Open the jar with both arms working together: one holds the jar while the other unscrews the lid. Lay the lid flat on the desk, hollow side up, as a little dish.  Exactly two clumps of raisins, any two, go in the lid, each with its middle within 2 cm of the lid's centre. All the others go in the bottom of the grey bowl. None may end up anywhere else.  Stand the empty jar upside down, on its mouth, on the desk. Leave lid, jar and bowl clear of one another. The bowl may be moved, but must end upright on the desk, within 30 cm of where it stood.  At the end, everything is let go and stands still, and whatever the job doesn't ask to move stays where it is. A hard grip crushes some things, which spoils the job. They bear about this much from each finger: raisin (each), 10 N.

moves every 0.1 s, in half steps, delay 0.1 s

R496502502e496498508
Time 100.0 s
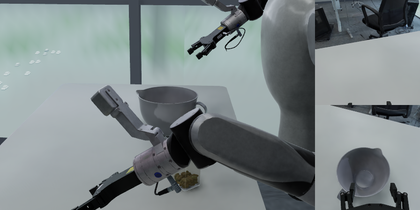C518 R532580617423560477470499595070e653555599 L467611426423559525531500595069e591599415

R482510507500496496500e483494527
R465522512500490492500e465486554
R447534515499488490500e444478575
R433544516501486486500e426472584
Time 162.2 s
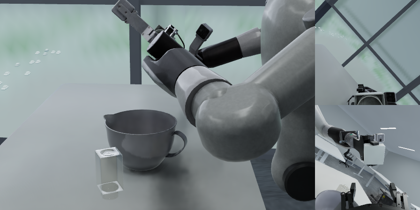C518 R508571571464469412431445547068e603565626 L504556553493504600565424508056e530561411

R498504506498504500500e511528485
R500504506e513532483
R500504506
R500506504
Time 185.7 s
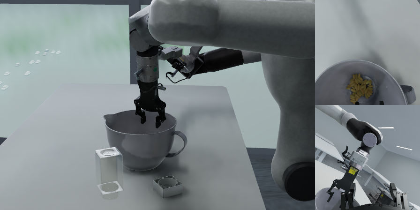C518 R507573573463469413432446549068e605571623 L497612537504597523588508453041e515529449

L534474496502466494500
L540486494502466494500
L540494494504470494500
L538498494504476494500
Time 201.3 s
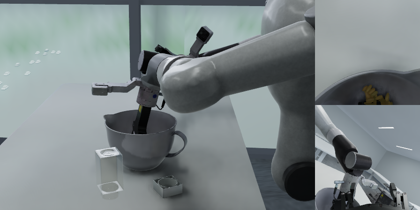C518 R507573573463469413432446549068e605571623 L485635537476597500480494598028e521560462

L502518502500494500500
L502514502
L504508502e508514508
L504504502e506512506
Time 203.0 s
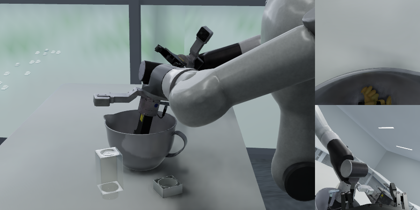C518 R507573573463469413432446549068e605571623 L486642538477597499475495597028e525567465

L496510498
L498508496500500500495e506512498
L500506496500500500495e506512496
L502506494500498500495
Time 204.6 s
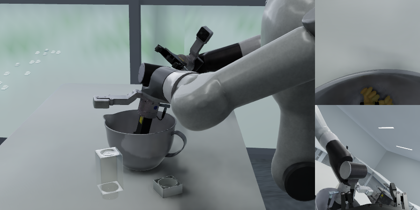C518 R507573573463469413432446549068e605571623 L486643538476597500475494597021e526569465

hold
hold
hold
hold
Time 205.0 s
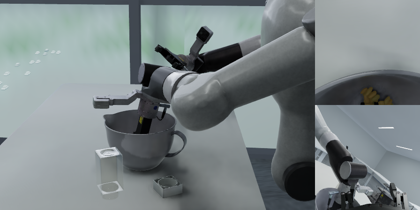C518 R507573573463469413432446549068e605571623 L486643538476597500475494597019e526569465

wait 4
L500500500500500500505
L500500500500500500505
hold
hold
hold
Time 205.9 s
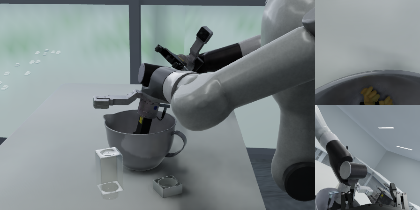C518 R507573573463469413432446549068e605571623 L486643538476597500475494597023e526569465

hold
L500500500500500500495
L500500500500500500495
L500500500500500500494
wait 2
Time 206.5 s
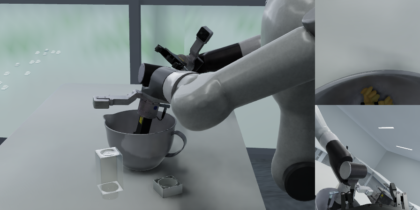C518 R507573573463469413432446549068e605571623 L486643538476597500475494597019e526569465

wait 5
L502492500
L504484500
L508458504500506500500
L510438503500510502500
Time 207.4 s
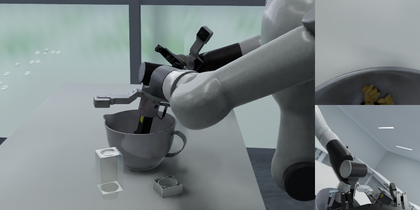C518 R507573573463469413432446549068e605571623 L487642538477597500475494597018e525567464

L500440502498524506500
L498454500498536504500
L502464502500540502500
L502466504500540502500
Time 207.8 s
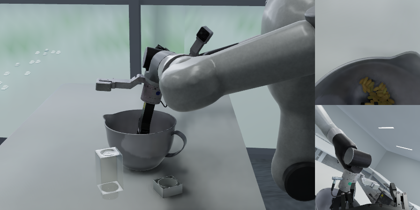C518 R507573573463469413432446549068e605571623 L488632538476597504495495600018e520559460

L502468504500538502500e495498480
L502468504500538502500e497498482
L506470504500538502500
L504468506500538502500
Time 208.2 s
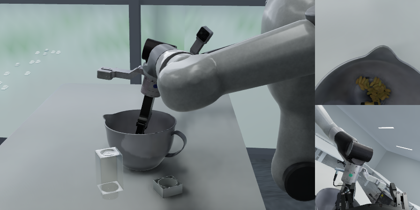C518 R507573573463469413432446549068e605571623 L489626538477597510524496597018e519557456

L502466506500538502500
L502468504500538502500
L504470500500538502500
L508472498500538502500
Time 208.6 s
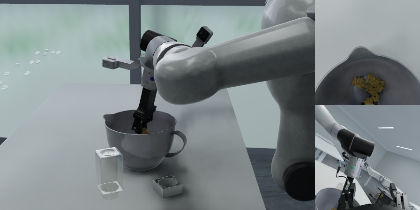C518 R507573573463469413432446549068e605571623 L490620539480597516551496586018e517552453

L510474495500540502500e491458478
L514476493500540502500e491454478
L511476485498538506500
L519480487498538504500
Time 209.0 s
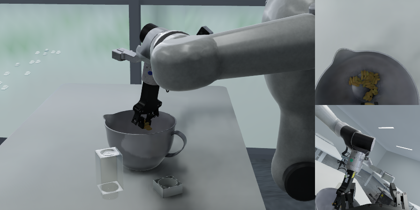C518 R507573573463469413432446549068e605571623 L493616538485597521573497568018e516546448

L523482489498538502500
L521480489500538502500e497468480
L521482489500538502500e497468478
L515480483498540504500
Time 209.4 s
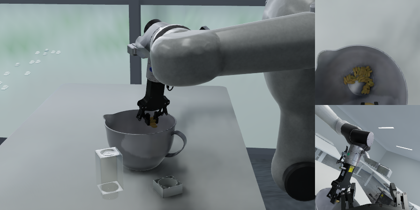C518 R507573573463469413432446549068e605571623 L497612536490596524590498544018e515542444

L523482487500540500500
L519482483498538504500
L517482483496538504500
L523484485498538502500e506432496
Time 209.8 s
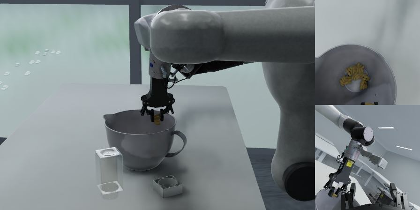C518 R507573573463469413432446549068e605571623 L502609533497596526599499516018e515533441

L509488489498520502500e504446500
L495492490496506504500
hold
hold
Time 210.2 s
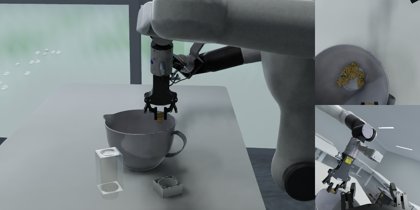C518 R507573573463469413432446549068e605571623 L503607531499597526600500503018e516525440

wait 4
L506494472504498500500
L509486443508496500500
L505484444510496499500e518466431
L505490444508496502500e525456435
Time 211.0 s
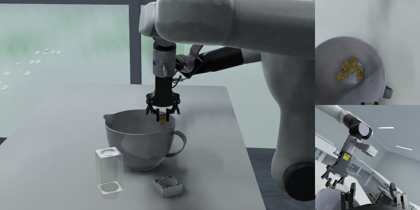C518 R507573573463469413432446549068e605571623 L505606525499596529600500504018e517524432

L504498430506496502500
L505500436508494500500
L505512440508494500500
L507524438508496502500e535490438
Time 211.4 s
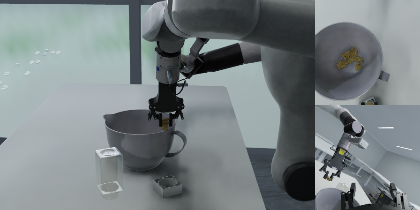C518 R507573573463469413432446549068e605571623 L506606513497594534600500506018e522520418

L511530441508496500500e533490444
L504542458506496500500
L502560472506496500500
L507564480506496498500
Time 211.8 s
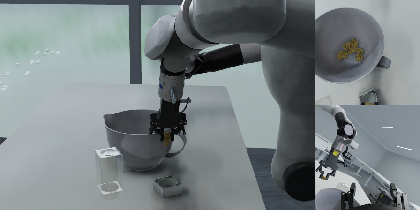C518 R507573573463469413432446549068e605571623 L507613503496592539600501508018e527521408

L507562488504496498500
L502556496504496500500
L502548498
L502540498
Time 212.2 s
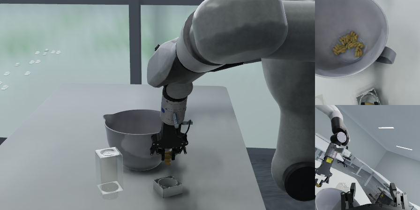C518 R507573573463469413432446549068e605571623 L508625501495590542599501510018e527527407

L500530500502498498500
L500524500
L500522498
L500518500
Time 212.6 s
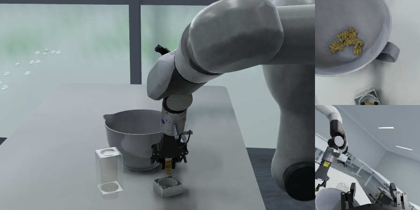C518 R507573573463469413432446549068e605571623 L508630501495590543599500511018e527530407

L500516500
L498516500
L498518500
L500516500
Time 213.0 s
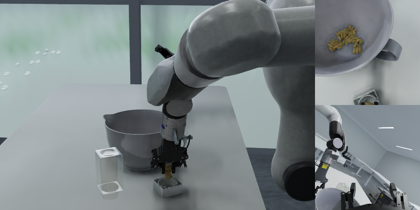C518 R507573573463469413432446549068e605571623 L508633501495590543599500511018e526532408

L500510500
hold
hold
hold
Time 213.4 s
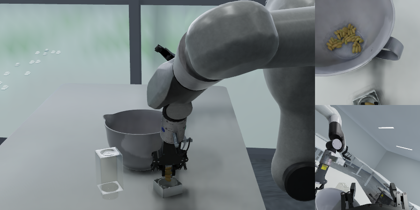C518 R507573573463469413432446549068e605571623 L508635501495590543599500511018e526533409

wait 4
L500510498
L498522498
L500520498
L502512500
L500504500500500500511
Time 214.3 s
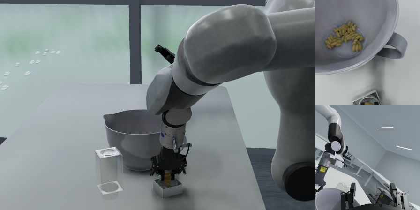C518 R507573573463469413432446549068e605571623 L508638501495590543599500511018e525534409

L500502500500500500511
L500500500500500500508
hold
hold
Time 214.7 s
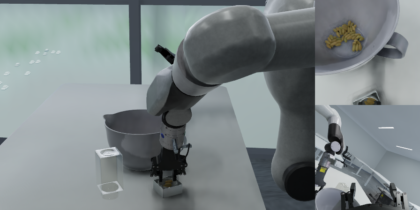C518 R507573573463469413432446549068e605571623 L508638501495590543599500511028e525535409

hold
hold
L502472496500500500540
L502444494500500500540
L497418488502500502527
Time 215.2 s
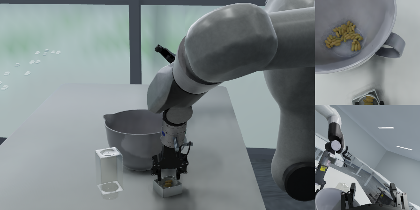C518 R507573573463469413432446549068e605571623 L508635501496590543599500511050e526533408

L497406482502500502509
L497400478
L495400478
L495440488
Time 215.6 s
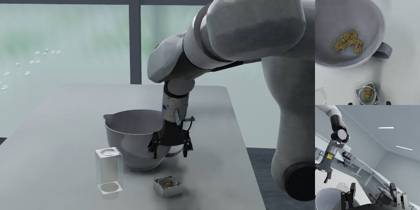C518 R507573573463469413432446549068e605571623 L509617496496590543599499511068e532524401

L494478498
L502496500
hold
hold
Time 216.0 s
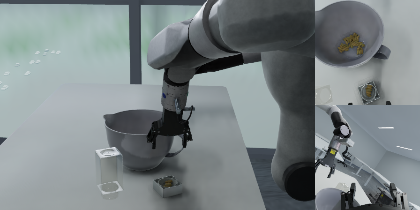C518 R507573573463469413432446549068e605571623 L508613496495590543599500511068e534521399

hold
hold
hold
hold
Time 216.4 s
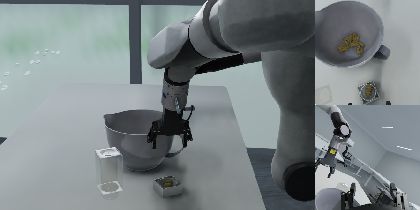C518 R507573573463469413432446549068e605571623 L508612496495590544599500511068e534521399

hold
hold
hold
hold
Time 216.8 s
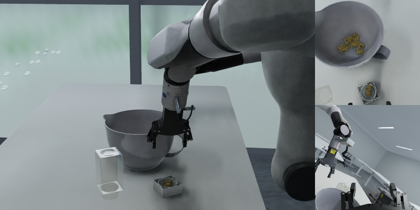C518 R507573573463469413432446549068e605571623 L508612496495590544599500511068e535521399

hold
hold
hold
hold
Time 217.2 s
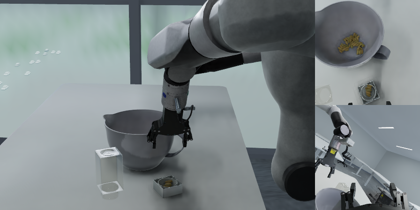C518 R507573573463469413432446549068e605571623 L508612496495590544599500511068e535521399

done
